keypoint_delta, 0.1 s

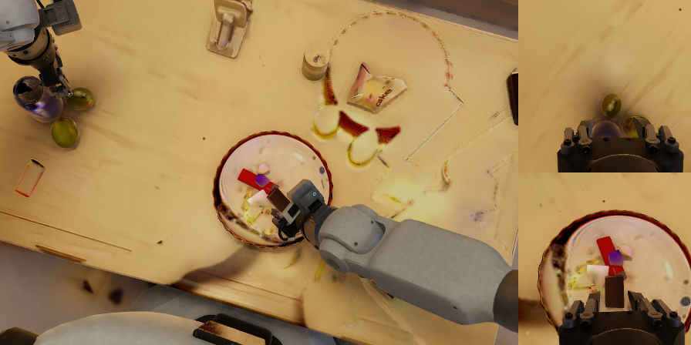R 44 1223 164, -31 89 32, 71 0 70, 41. L -355 1124 377, 0 100 0, 35 0 -94, 59. Camera 1266, 0 98 18, 100 0 0

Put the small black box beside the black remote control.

R499502500529500529470500471 L500500500502500496498500505
